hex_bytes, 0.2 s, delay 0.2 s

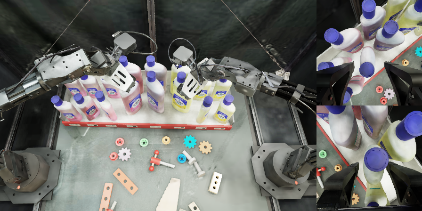R 81 676 408, -41 86 30, 58 0 81, 53. L -118 608 396, 32 88 36, 75 0 -66, 53. Camera 875, -1 90 44, 100 2 0

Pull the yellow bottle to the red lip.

80580B8058008008000008008097F6800800800000
